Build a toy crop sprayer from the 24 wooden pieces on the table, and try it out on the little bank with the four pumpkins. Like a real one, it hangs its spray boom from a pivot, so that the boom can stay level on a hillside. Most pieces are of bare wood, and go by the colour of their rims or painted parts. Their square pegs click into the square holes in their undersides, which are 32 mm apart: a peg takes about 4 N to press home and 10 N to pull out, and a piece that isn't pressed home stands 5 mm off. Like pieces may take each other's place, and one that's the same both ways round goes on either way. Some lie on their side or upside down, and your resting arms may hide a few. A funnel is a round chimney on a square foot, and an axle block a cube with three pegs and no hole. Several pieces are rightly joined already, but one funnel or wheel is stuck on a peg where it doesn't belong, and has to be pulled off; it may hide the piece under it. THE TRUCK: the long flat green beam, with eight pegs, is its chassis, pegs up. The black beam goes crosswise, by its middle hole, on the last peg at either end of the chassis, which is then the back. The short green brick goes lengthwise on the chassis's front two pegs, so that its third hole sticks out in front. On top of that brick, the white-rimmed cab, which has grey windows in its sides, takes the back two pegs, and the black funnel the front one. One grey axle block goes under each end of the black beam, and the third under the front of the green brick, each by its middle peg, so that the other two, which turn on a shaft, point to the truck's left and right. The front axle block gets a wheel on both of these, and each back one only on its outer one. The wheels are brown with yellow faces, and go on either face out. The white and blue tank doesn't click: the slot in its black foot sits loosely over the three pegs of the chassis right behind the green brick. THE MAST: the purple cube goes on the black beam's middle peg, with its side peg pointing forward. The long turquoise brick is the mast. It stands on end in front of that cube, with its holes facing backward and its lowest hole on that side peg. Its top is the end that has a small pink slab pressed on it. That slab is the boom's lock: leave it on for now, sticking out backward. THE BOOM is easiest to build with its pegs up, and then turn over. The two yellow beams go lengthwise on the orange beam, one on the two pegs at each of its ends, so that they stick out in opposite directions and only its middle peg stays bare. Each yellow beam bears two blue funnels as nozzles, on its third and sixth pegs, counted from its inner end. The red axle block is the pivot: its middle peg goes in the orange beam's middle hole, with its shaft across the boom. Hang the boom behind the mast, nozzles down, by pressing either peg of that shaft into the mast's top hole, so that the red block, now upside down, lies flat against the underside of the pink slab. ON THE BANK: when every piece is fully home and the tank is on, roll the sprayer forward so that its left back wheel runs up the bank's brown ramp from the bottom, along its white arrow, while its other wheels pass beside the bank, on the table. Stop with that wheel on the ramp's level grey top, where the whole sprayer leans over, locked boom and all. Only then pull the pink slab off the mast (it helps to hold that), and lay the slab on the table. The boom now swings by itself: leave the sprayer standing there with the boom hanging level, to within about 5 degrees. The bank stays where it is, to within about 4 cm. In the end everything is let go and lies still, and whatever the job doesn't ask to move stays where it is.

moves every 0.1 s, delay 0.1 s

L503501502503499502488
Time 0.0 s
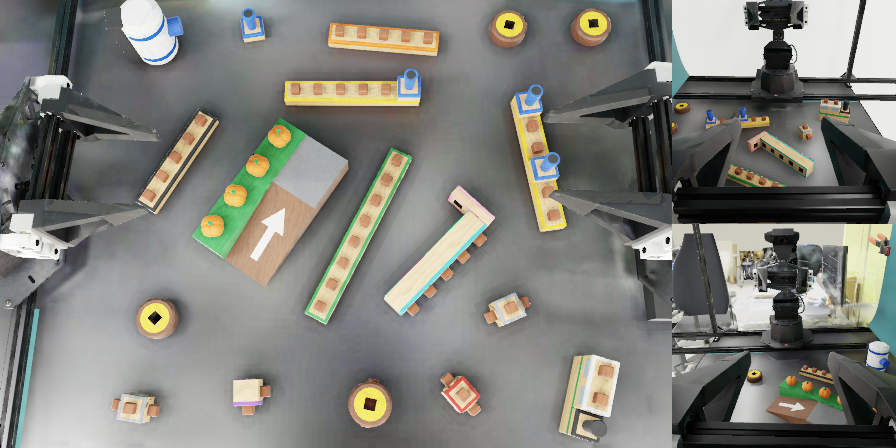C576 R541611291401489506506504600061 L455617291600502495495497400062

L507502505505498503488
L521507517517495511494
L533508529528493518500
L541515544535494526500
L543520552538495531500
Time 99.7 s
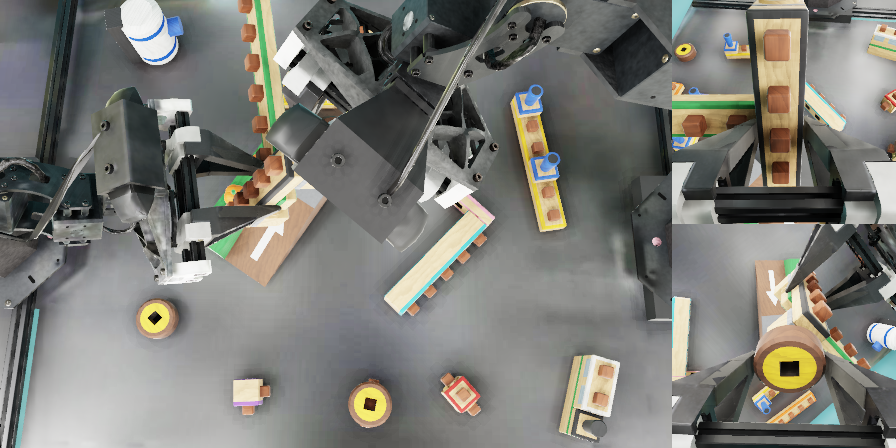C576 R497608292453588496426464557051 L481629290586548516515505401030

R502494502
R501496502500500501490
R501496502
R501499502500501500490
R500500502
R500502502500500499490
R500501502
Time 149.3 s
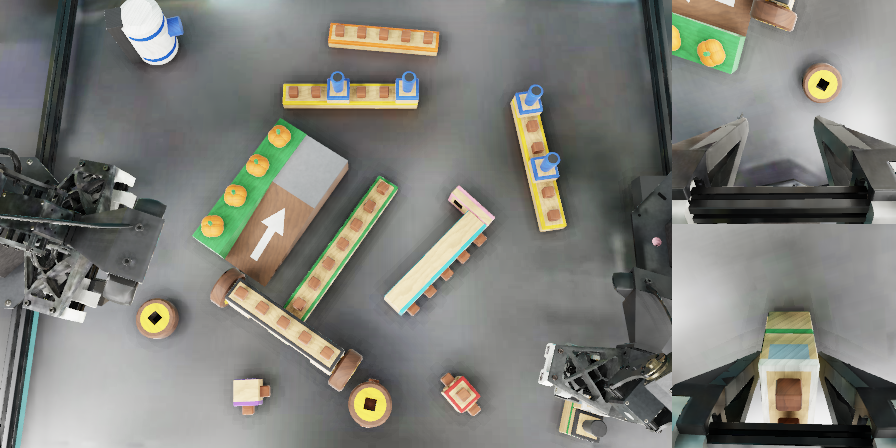C576 R570690245500600499595500468036 L437658280519598495473500404050

R499500500500500500470
R500500500500500500470
R500500499500500500470
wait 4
R500498500
R500495500
R495487499499496501490
R490477497498493502490
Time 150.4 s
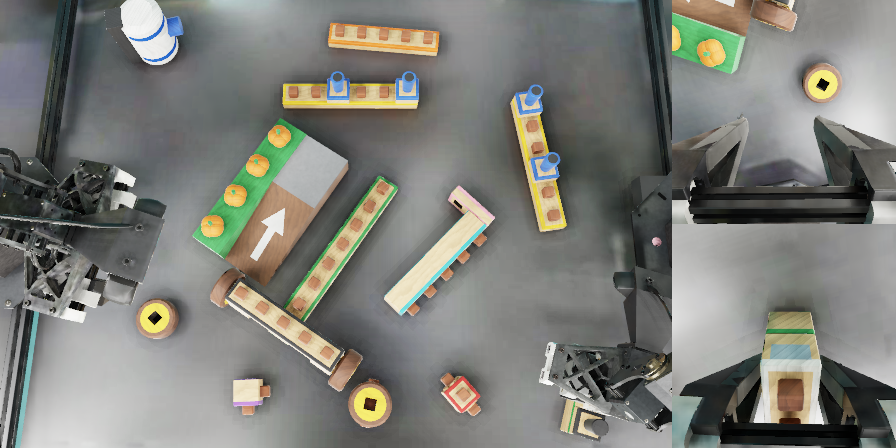C576 R571690245501600500595499469031 L437658280519598495473500404050

R473471497497481504490
R459470498496471505490
R448472504496463507490
R444475508497459507490
R443480515499457507490
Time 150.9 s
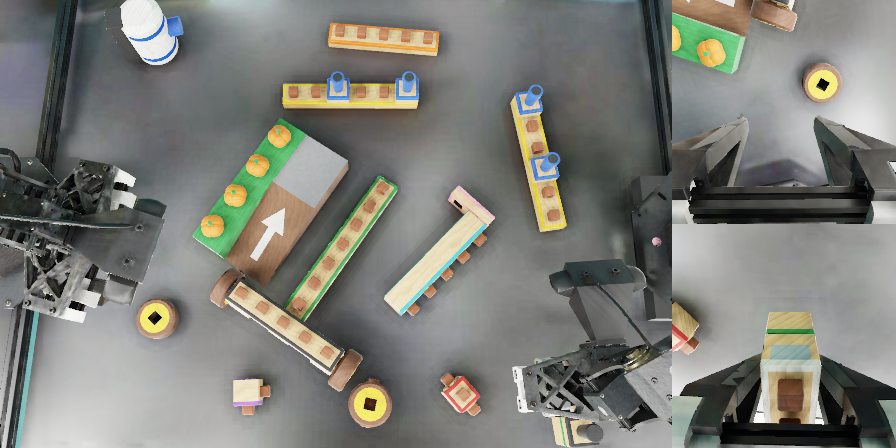C576 R558679245497600496599504513031 L437658280519598495473500404050

R443483519500457507490
R445486525501457506490
R448488530502456506490
R450489535502456506490
R451489538503456507490
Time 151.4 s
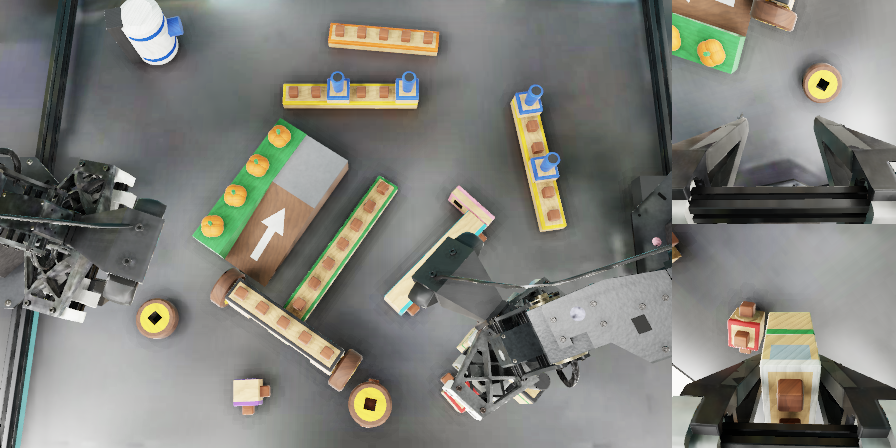C576 R536675255495600494563508577031 L437658280519598495473500404050

R453490543503457507490
R455490546503457507490
R459492551503457507490
R461493553503457506490
R466495557503456506490
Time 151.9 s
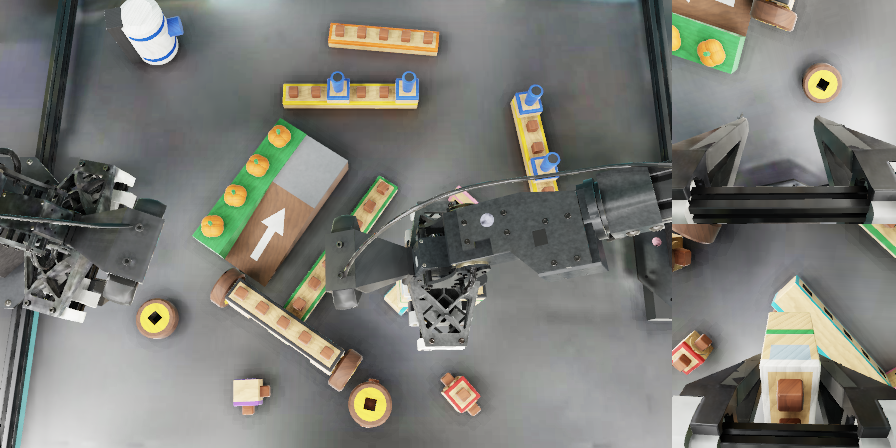C576 R519674275493600493492506600031 L437658280519598495473500404050

R470497559503456506490
R476501561503457505490
R481504561502459504490
R486508549501469504490
R489511536500478504490
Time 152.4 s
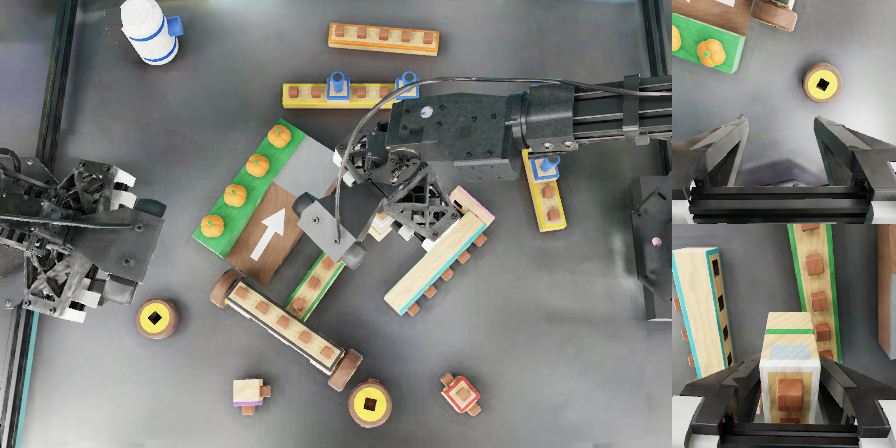C576 R511678300496600492428502570031 L437658280519598495473500404050

R492507519500488504490
R492501508500495504490
R493495504500499504490
R493493503500500503490
R494493502500500503490
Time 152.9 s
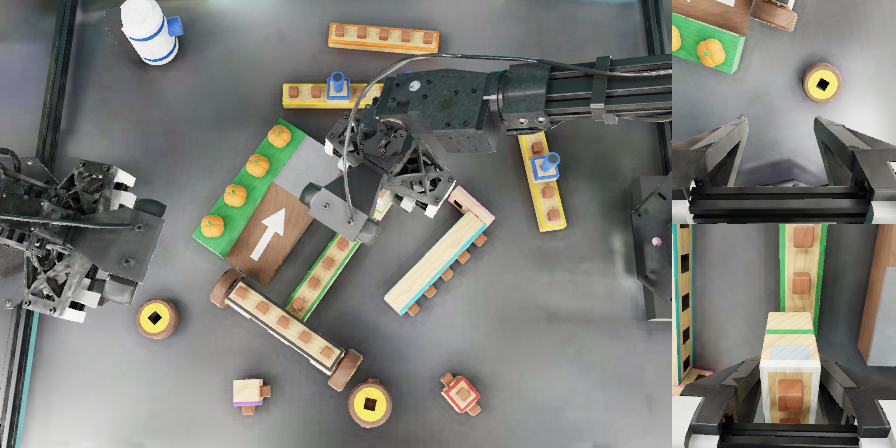C576 R510682307496600492418502557031 L437658280519598495473500404050

R495493502500501503490
R494493502500501503490
R495493502500501503490
R495493502500501503490
R496494502
R497494502
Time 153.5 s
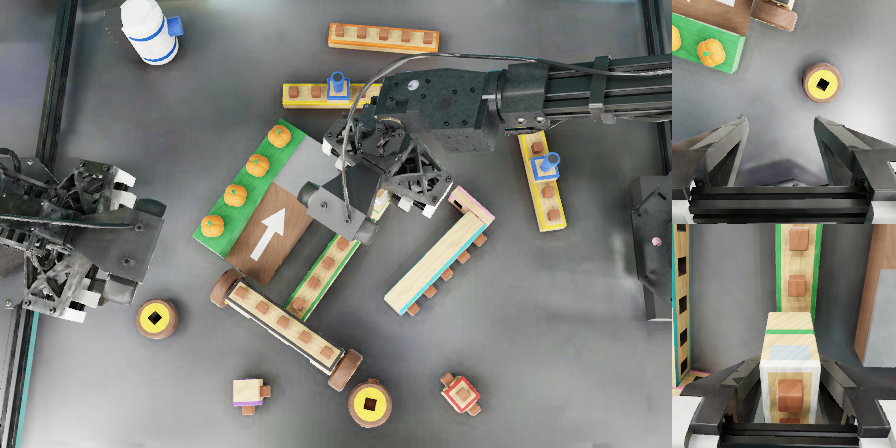C576 R509682307495600491418501558031 L437658280519598495473500404050

R498495502
R499496501
R499496501
hold
hold
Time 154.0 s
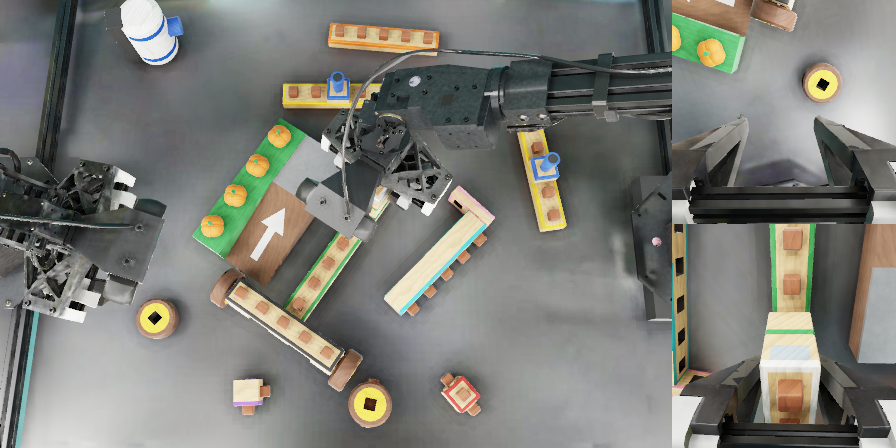C576 R508681307494599492419500558031 L437658280519598495473500404050

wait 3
R499501499
R498502500500500501490
R499504500
R500505499
R502506499
R503508499
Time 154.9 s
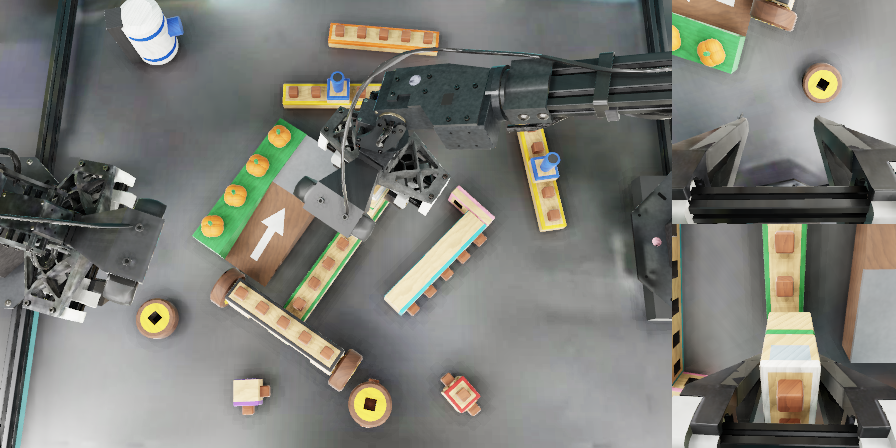C576 R507681308492599492419498558031 L437658280519598495473500404050

R504508498499499498490
R506510498499499497490
R506511499499500497490
R506512499499500496490
R506512499499499496490
R506512499500499496490
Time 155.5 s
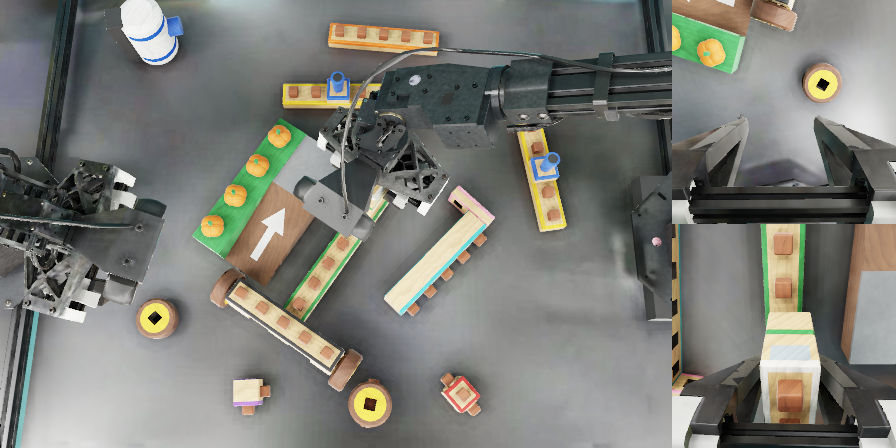C576 R507681307492599492419498558031 L437658280519598495473500404050

R505510500
R505510499500500497490
R505510498
R504508498
R503505498
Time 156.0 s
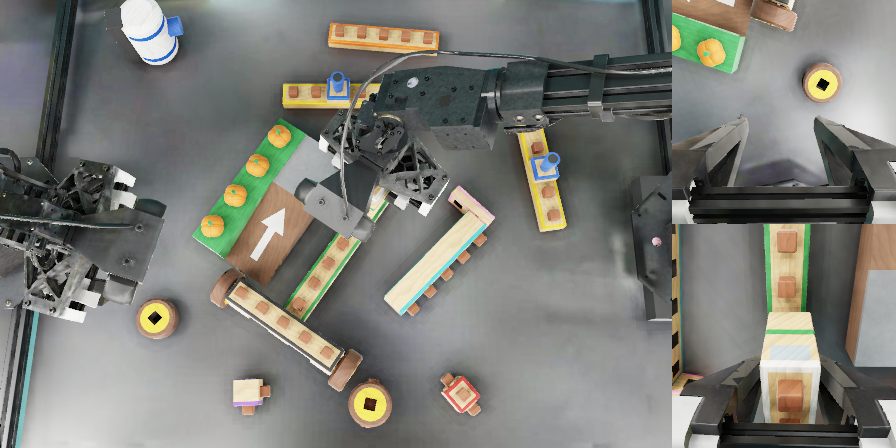C576 R508682308493599492418499558031 L437658280519598495473500404050

R502504499
R502504499
R501502500
R500501500500500500490
R499498499
R499496499
R500497498
R500497499
R500498498
R499498498499499500490
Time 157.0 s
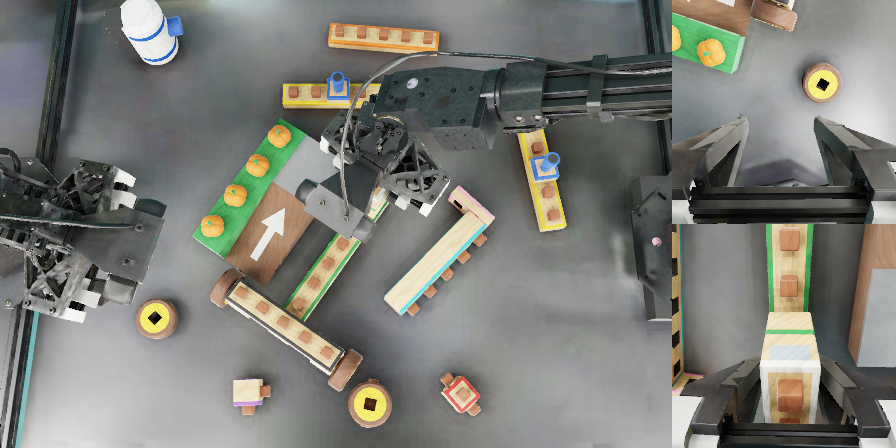C576 R508683307494599492419500558031 L437658280519598495473500404050

R500499499
R499500499
R500502499
R499501499500499500490
R500502498
R499501499500499500490
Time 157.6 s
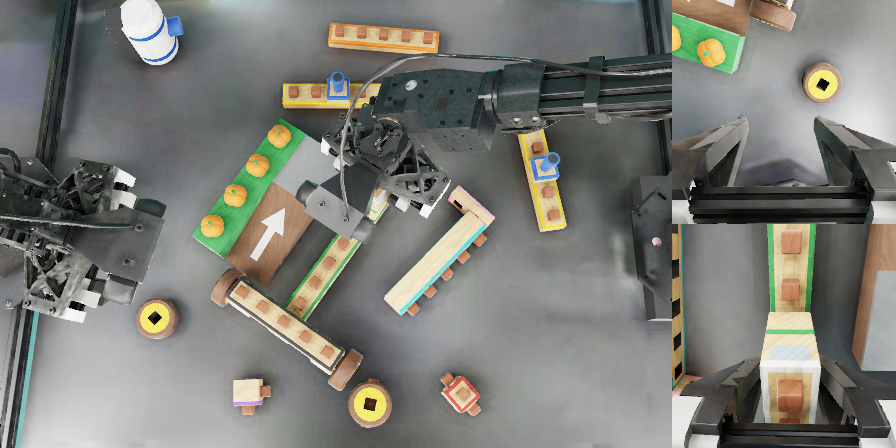C576 R508684307495599491419501558031 L437658280519598495473500404050

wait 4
R501503499499500499490
R502507499499500498490
R504509497499499497490
R505511496499499497490
R506511496499499496490
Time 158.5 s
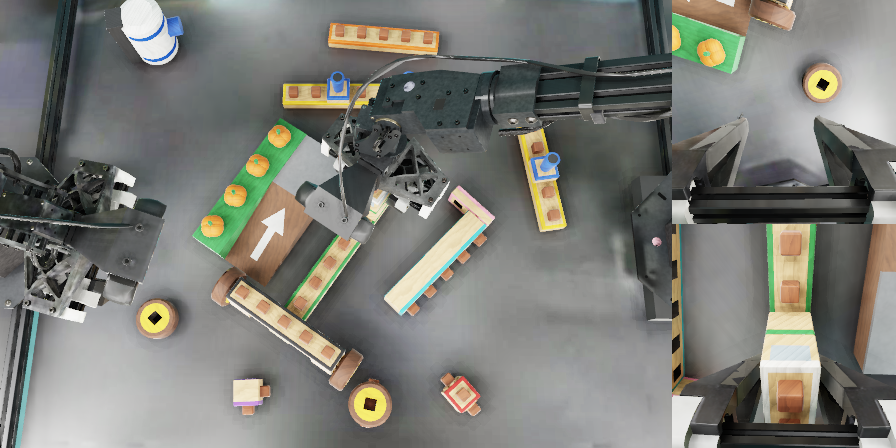C576 R508685307496599490419502558031 L437658280519598495473500404050

R507511495499498495490
R507512495498499494490
R509515494497498492490
R508514494498499496490
R509513494498500500490
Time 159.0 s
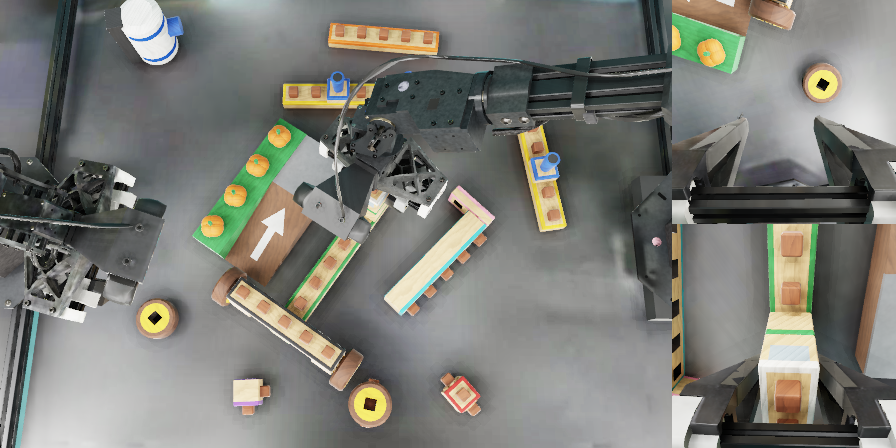C576 R508685307498599489418504557031 L437658280519598495473500404050

R508514494501500499490
R508513494504499495490
R508514494501499494490
R508513494498499495490
R508514494497499495490
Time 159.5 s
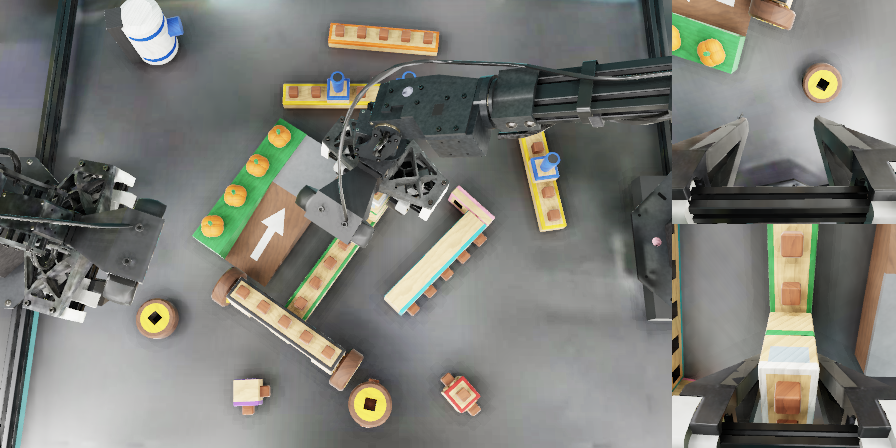C576 R508685307496600492418502558031 L437658280519598495473500404050

R508513495498499496490
R507513494498499496490
R507513495498499496490
R508513494498499496490
R507513494498499496490
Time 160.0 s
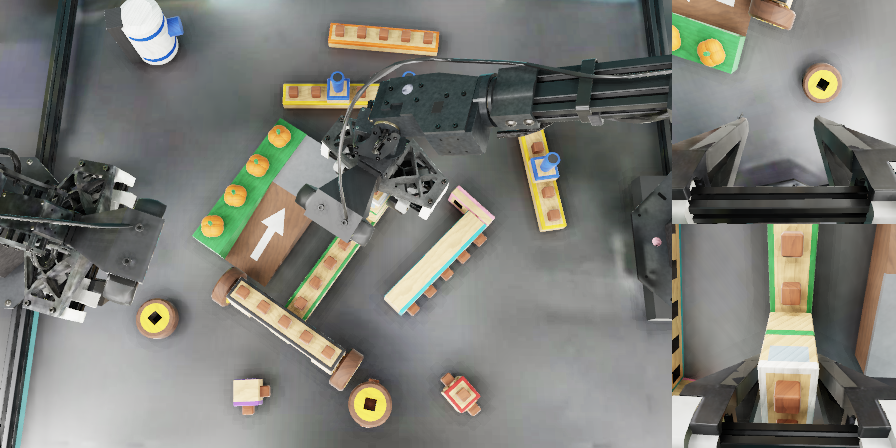C576 R508685307496599491418502558031 L437658280519598495473500404050

R507513494499499496490
R507513495499499496490
R504507497499499498490
R501500501500500500490
R500495501500500501490
R499491500500500502490
R499492499
R499492500
R499492500
R499492500
R498492500
R499495500
R498496500
R499498500
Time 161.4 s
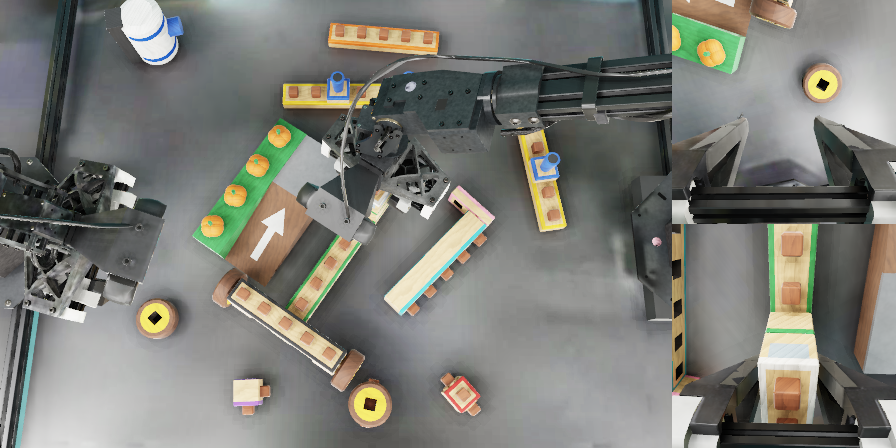C576 R509684307495599490418502557031 L437658280519598495473500404050

hold
R499498500
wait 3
R501504500500500499490
R502508500500500498490
R501508500500500498516
R501507500500500498516
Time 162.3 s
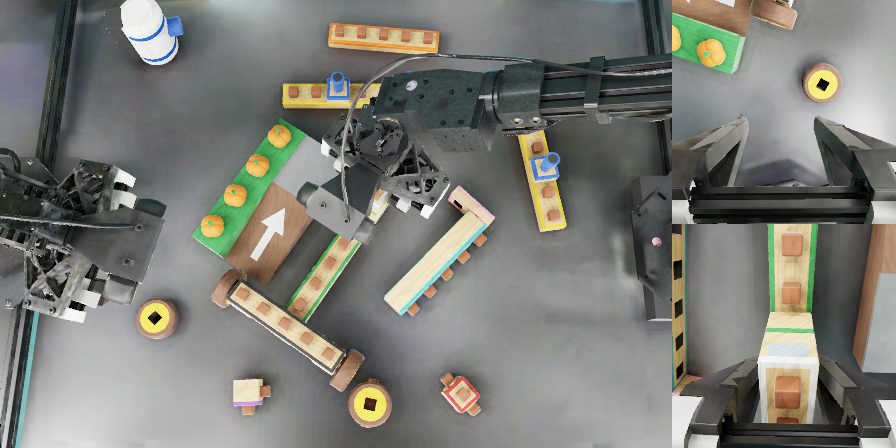C576 R508683307495599490418501557032 L437658280519598495473500404050

R501507500500500498513
R502507500
R502507500
R501507500
R502507500
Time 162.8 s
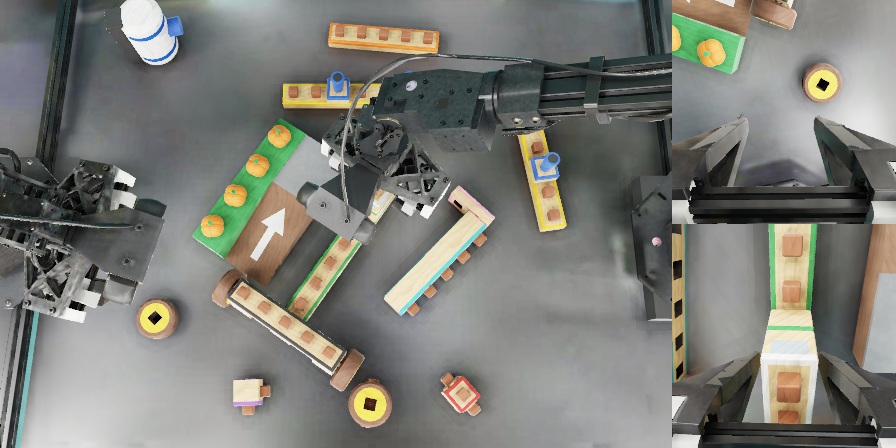C576 R508684307495599490418502557046 L437658280519598495473500404050

R500501499 L505499499500500499511
R500497501 L509497497500501499511
R500487502 L529494488500503498506
R500476503 L547491479499504497500
R500465504 L562492470498506495500
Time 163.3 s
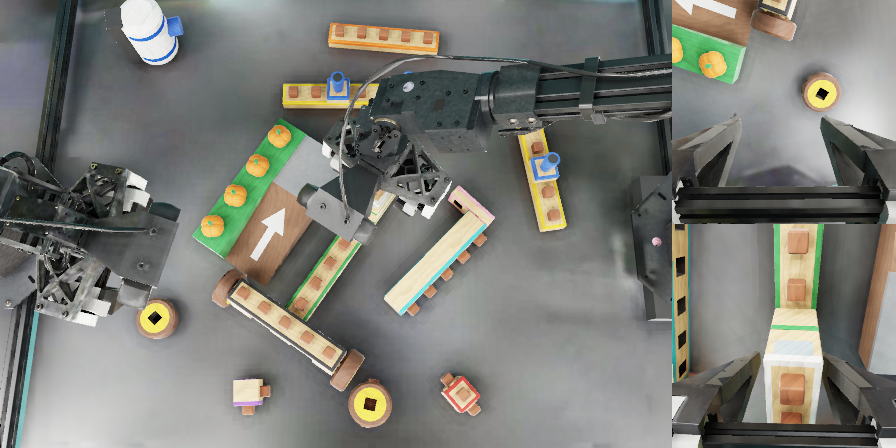C576 R509684307498599490418504557046 L442657278519598494472500404060

R500457505 L568494465498508495500
R512452504501511504505 L571499461498508495500
R523450502502521504505 L570504459498508495500
R546455498502535504500 L568510457498508494500
R563463493501545504500 L566514456498508494500
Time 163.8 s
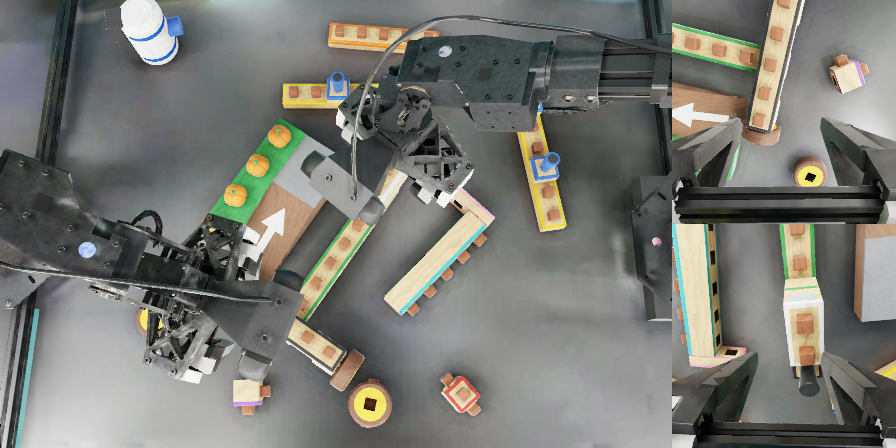C576 R515666307494599492430501571050 L471659264523597490463499407060

R573475491501550506500 L562519455498508494500
R578487490500551506500 L559523454498508494500
R574499490498548506500 L549525460498506494500
R569507491497545506500 L541525467498505495500
R548511494498530504500 L525514478498503496500
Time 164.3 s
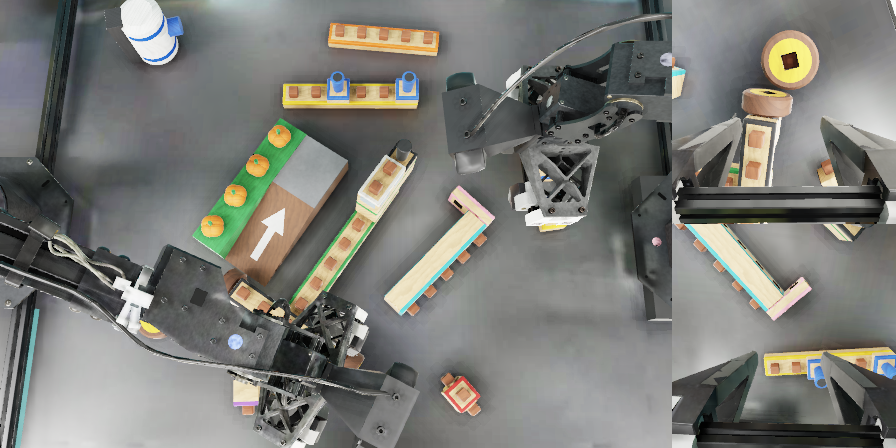C576 R546656302482598501502499600050 L495672246526596486454500411060

R528510496499517502500 L515503487498502496500
R512508499500507500500 L508495493499501496500
R505507500 L506491494499501497500
R502506500 L504489494499501497500
R501505500 L503489496499501497500
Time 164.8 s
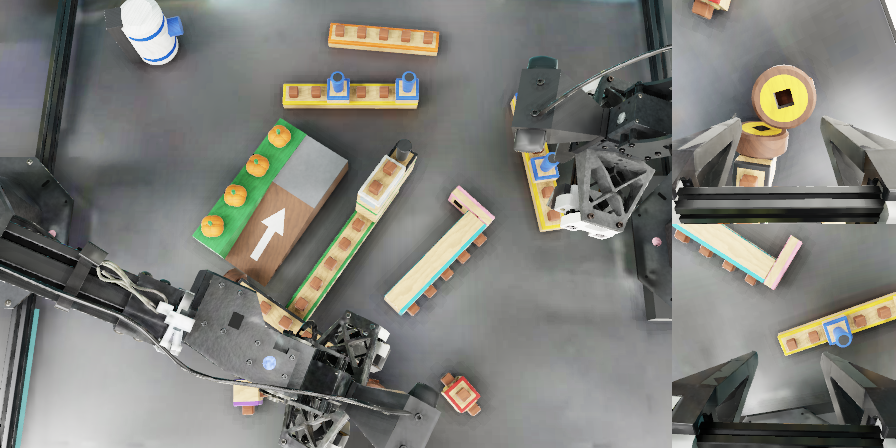C576 R556658301479598505525501597050 L499678243527595485453500412060

R501505500 L503490495499501497500
R500505500 L503489495499501497500
R500504500 L503490496
R500503499 L503491497
L503491499
L502493500
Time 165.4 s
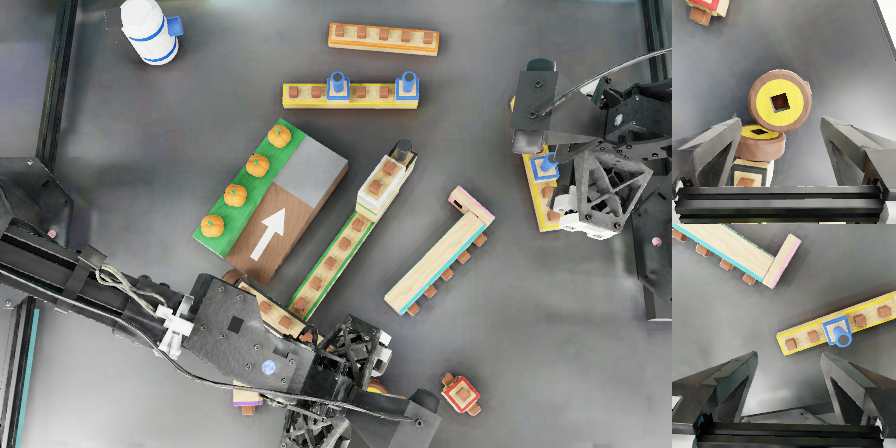C576 R556658301479598505525501597050 L499677242528595485452500412060

L500494500
L500495500
L500497500
hold
hold
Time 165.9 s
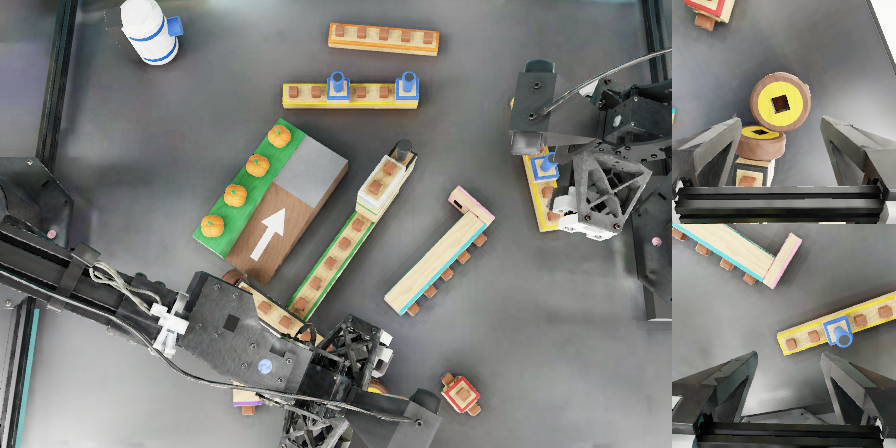C576 R556659301480598505525500597050 L500675242529594484452500412060

hold
L501503500
L501503499
L504512499
L506522497499499500500
L507529496
L506533496
L505526498
L503520499
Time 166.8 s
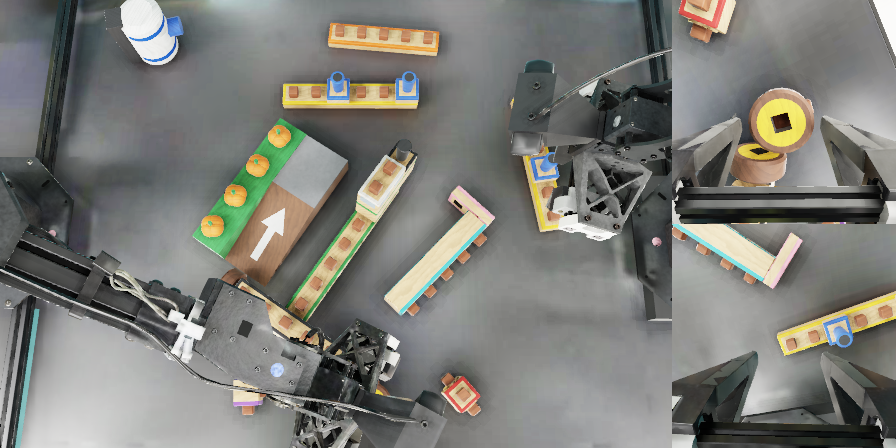C576 R556659301480598505525500597050 L503681240532593483453500412060

L500515499
L499513500
L499512500
L499511501
L498511499
L498512500
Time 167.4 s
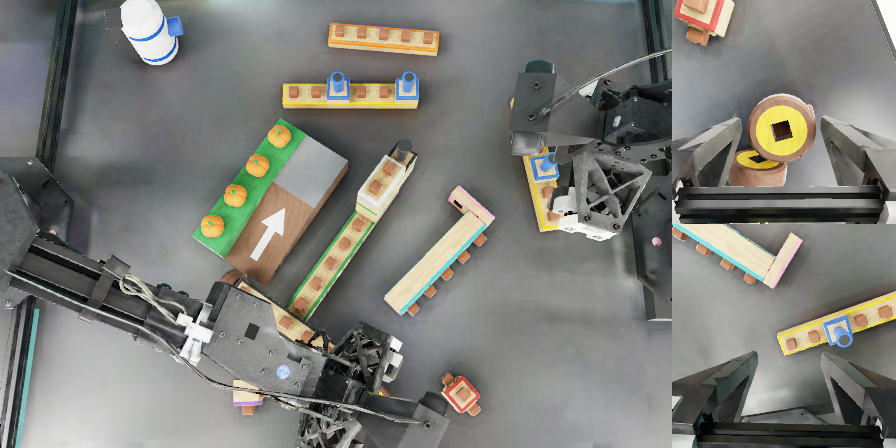C576 R556659301480598505525500597050 L503682240531593483453500412060

L499508500
L499506500
L499503500
L500502500501500501460
L500500500501500500460
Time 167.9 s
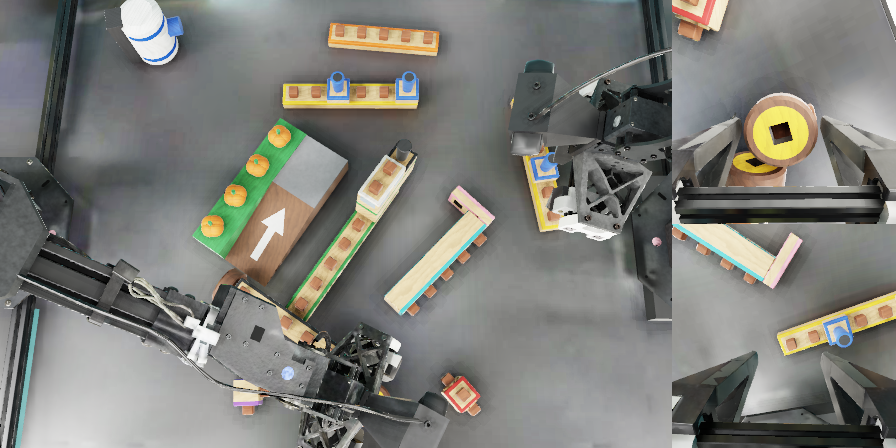C576 R556659301480598505525500597050 L503685240530594484453500412056

L499500500500500500460
L500500500500500500460
L500500501500500500460
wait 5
R497496501500499501500 L500497500
R494491501 L500495500
R480472503499495505500 L502482504503501499490
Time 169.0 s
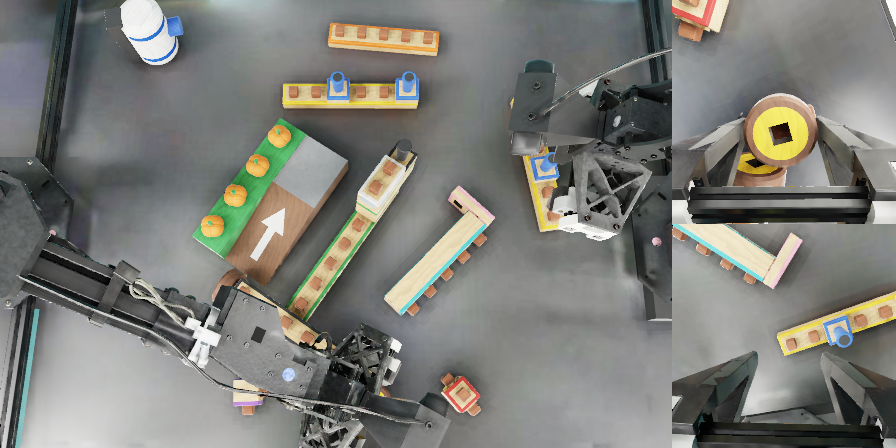C576 R556658301480598505525501597050 L503685240530594484453500412051

R467454504498491509500 L505468508505502498490
R458440506496486512500 L514451523515503493490
R454434507496482512500 L523439538523504488490
R453437506492473511500 L526436555533503486490
R453441504489466509500 L525440566539501486490
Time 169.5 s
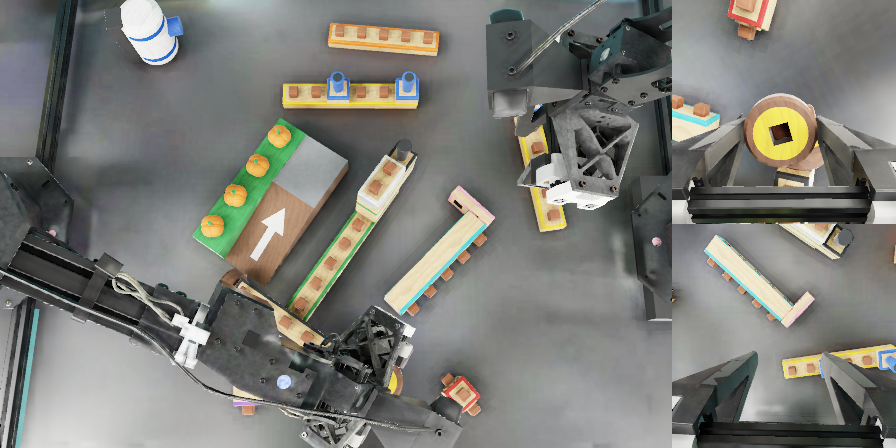C576 R540638302468595494501507600050 L507673250534594504449522417051

R458455505484459511500 L522439572543497487490
R464467504480454512500 L520437574545495486490
R474477507476453518500 L516433571547493485490
R481482509474454522500 L514429567549492484490
R490492515470460527500 L510436554550492484490
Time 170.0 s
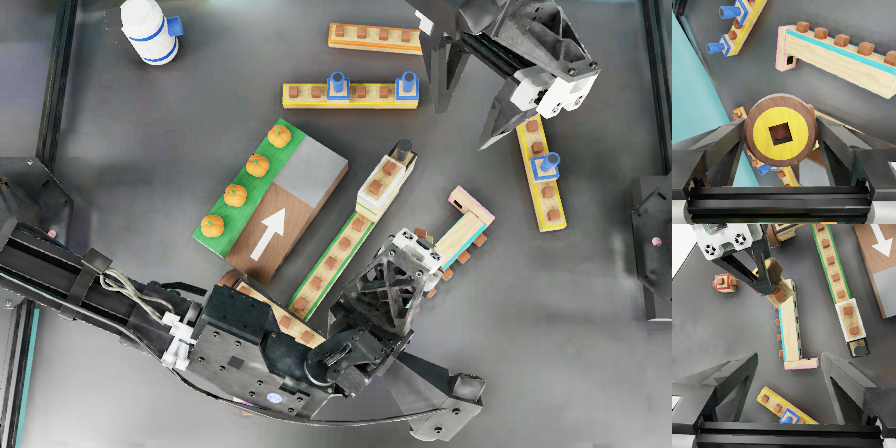C576 R524624304473580447435525572050 L515651280548564560460577450051

R497498518466464530500 L507446542550493486490
R502510522462473531500 L504467526537495491490
R505517524460480532500 L501482512524498494490
R504517511468490524500 L500492506512499497490
R502514496476496516500 L500496504506499498490
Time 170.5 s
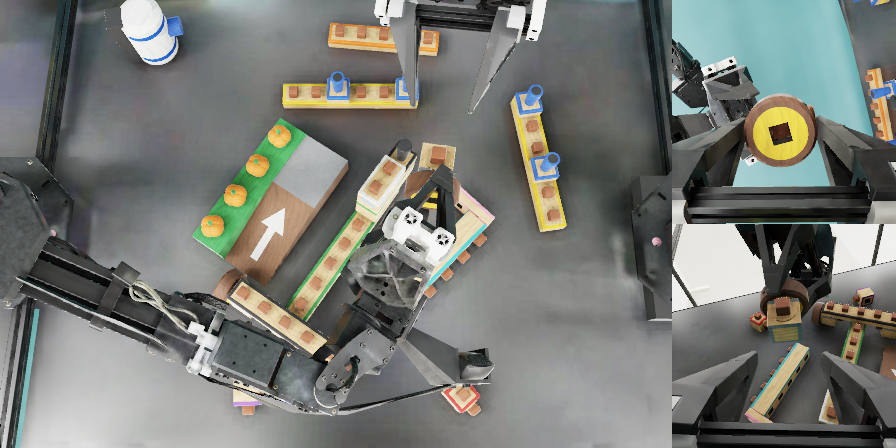C576 R522631312482530406403511522050 L519634293550516585476597496051

R500504489488499509500 L499498503503499499490
R500498488494499505500 L499498503
R501494491498499503500 L499498503
R502493494499499503500 L499498503
R502493496 L499500502
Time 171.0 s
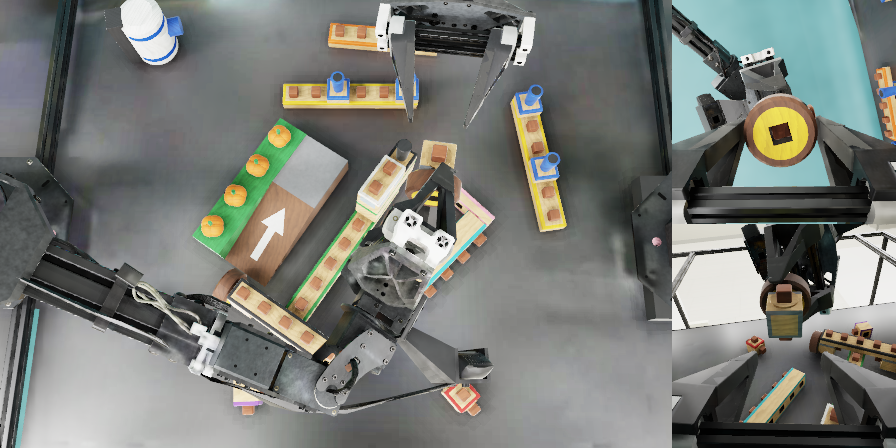C576 R522635310482513403402506519050 L519634294550513586477597499051

R502493497 L499501502
R502493497
R502493497
R502493497
R501494498
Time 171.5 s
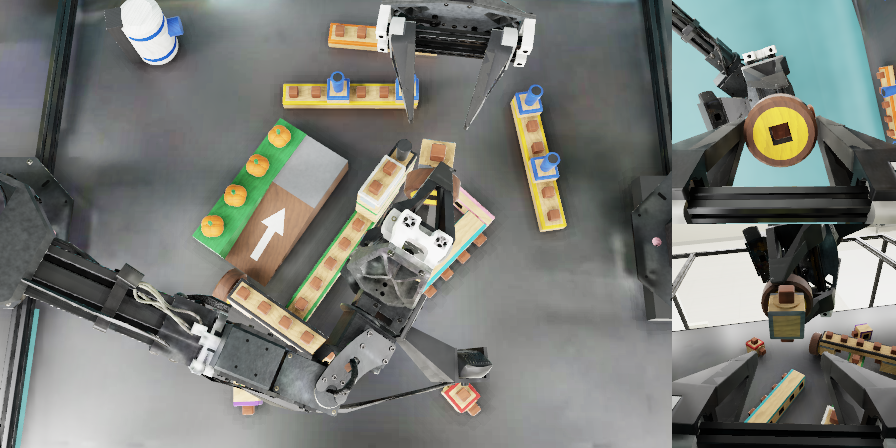C576 R522635310482512402402505519050 L518634294550512586477597500051

R501495499
R501497499
hold
hold
hold
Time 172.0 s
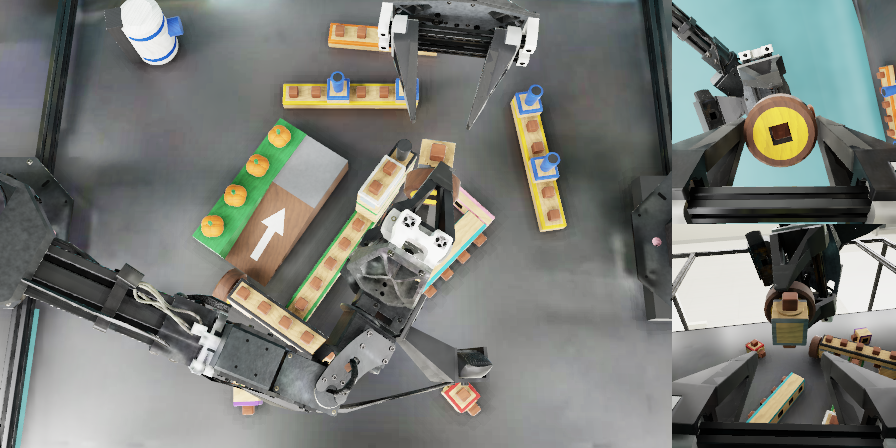C576 R522634310482512402402504519050 L518634294550512586477597500051

hold
R499499498
R499499496
R498500486501501499500
R496500479
R495501476
R495502476
R497503484
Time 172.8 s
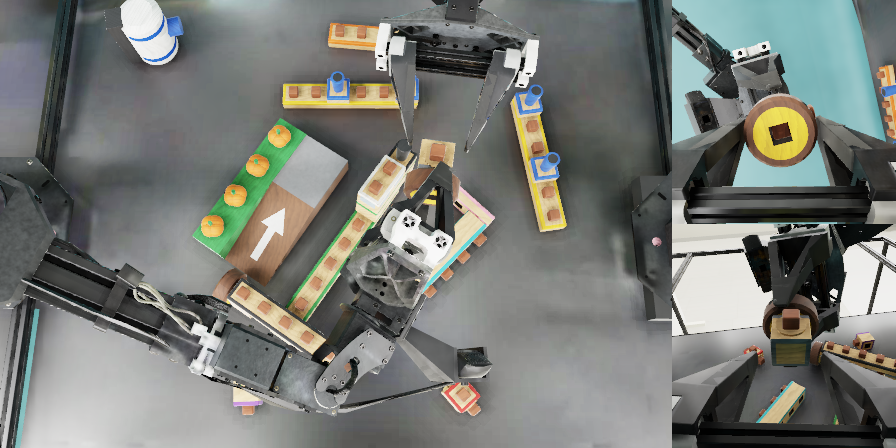C576 R521633302482513403402504519050 L518634294550512586477597500051

R498502491
R499501497
hold
hold
hold
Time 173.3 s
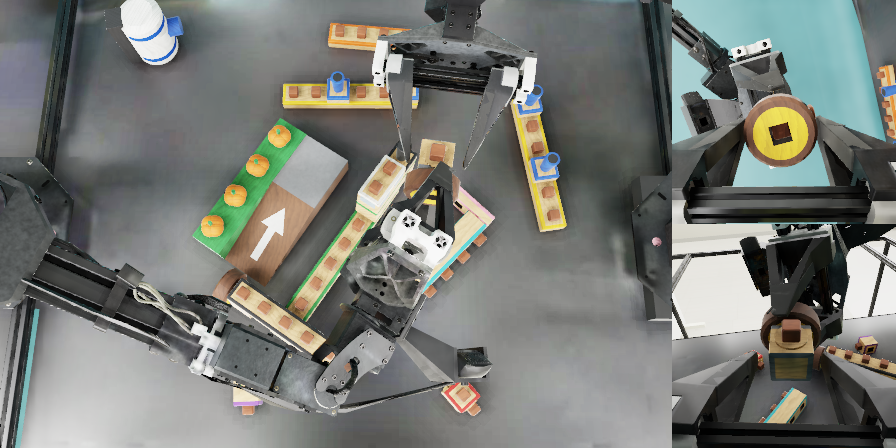C576 R521634299481514403402505519050 L518634294550512586477597500051

R499501500500501500491
R500501500500501500491
R500500500500500500495
hold
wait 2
R500500500500500500460
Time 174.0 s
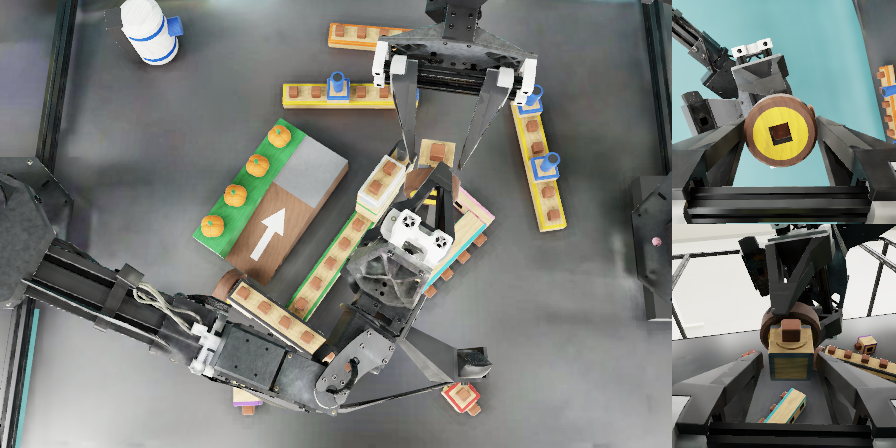C576 R521634299481513403402504520042 L518634294550512586477597500051

R500500500500500500460
R500500500500500500470
R500499500500500500471
R500500500500500500471
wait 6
L500500498
L501500494499501500490
L501500492
L501500490500502500490
L501499488
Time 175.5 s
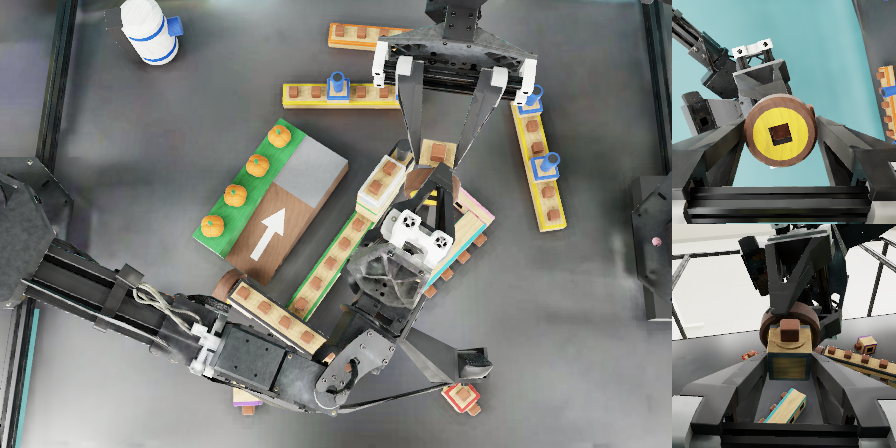C576 R521634299481513403402504520031 L518634294550512586477597499051

L501500486500503500490
L501501484500504500490
L501500481500505500490
L501500480500505500490
R500500502 L501500478500505500490
R500501503 L501499475500506500490
R500500503 L501500473500506500490
R500500503 L501499470500507500490
R500500503 L501500468500507500490
R500500502 L501500465500508500490
R500500503 L502498463500508499490
